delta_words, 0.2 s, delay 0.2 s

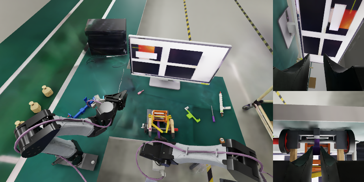R 124 821 303, 4 81 58, -100 1 7, 12. L -66 668 493, 21 9 97, -7 -99 10, 24. Camera 869, 0 79 61, 100 0 0

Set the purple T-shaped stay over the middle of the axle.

R right 0 tipaway 0 open 10 L right 0 tipaway 0 close 1
